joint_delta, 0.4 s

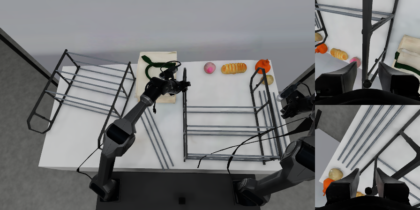R joints -38 111 -88 9 65 -76, 356 -516 204, 23 3 -97, -58 80 -12, 30. L joints -34 130 -117 -12 49 -35, 466 -38 211, 34 -45 -82, -2 87 -49, 38. Camera 18 7 1084, 38 8 -92, 2 -100 -8

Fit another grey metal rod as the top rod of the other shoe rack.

R450683451492444652499 L496500500507508506501
